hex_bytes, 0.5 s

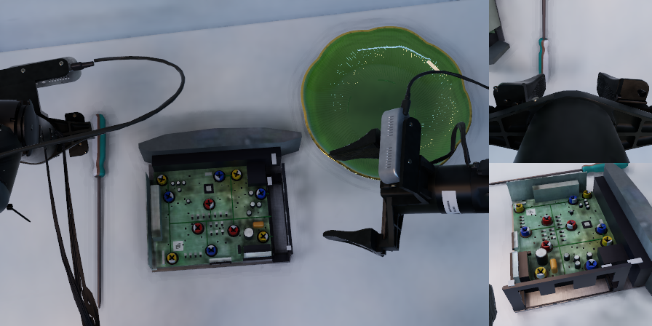R 118 836 238, -86 49 10, 11 0 99, 99. L -263 863 312, -5 97 26, -98 0 -20, 69. Camera 960, 0 95 32, 100 0 0

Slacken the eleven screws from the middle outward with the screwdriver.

done
